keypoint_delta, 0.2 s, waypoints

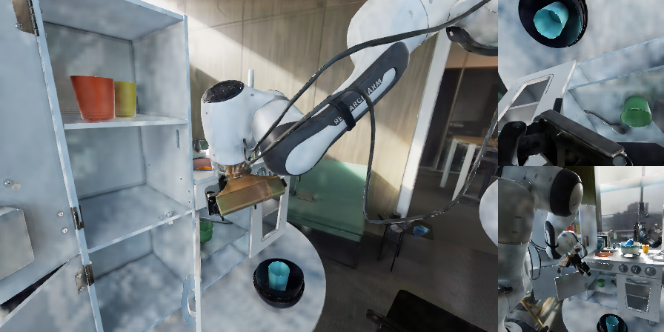R -17 280 528, 8 89 45, -92 24 -31, 87. Camera 643, 1 27 96, 100 -4 0

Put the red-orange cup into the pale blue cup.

R475424502464513503479494480
